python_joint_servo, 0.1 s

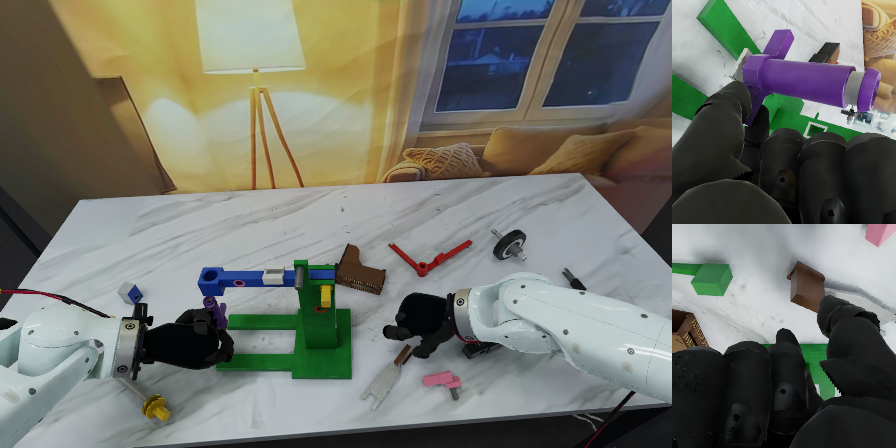R joints -46 -34 13 -92 -52 -26 0, 407 -141 64, -28 29 -92, -73 -68 1, 27, tips 13 -126 203, 26 -148 199, -1 -111 118, 8 -116 107, 22 -114 97. L joints 84 -34 -63 -92 140 -13 55, 418 212 97, 49 -6 -87, 7 -99 11, 6, tips -3 149 192, 2 151 182, -10 125 107, -2 127 93, 8 125 80. Camera 77 -4 704, 72 -1 -70, -4 -100 -2
right.servo_j([-0.799, -0.599, 0.225, -1.598, -0.906, -0.452, 0.007])
right.gripper.move(0.027)
right.move_thumb(0.013, -0.126, 0.203)
right.move_index(0.026, -0.148, 0.199)
right.move_middle(-0.001, -0.111, 0.118)
right.move_ring(0.008, -0.116, 0.107)
right.move_little(0.022, -0.114, 0.097)
left.servo_j([1.466, -0.594, -1.096, -1.600, 2.446, -0.220, 0.963])
left.gripper.move(0.006)
left.move_thumb(-0.003, 0.149, 0.192)
left.move_index(0.002, 0.151, 0.182)
left.move_middle(-0.010, 0.125, 0.107)
left.move_ring(-0.002, 0.127, 0.093)
left.move_little(0.008, 0.125, 0.080)

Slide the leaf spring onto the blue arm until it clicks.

right.gripper.move(0.029)
right.move_thumb(0.014, -0.126, 0.203)
right.move_index(0.026, -0.147, 0.199)
left.servo_j([1.430, -0.610, -1.080, -1.591, 2.464, -0.229, 0.985])
left.gripper.move(0.000)
left.move_index(0.002, 0.152, 0.183)
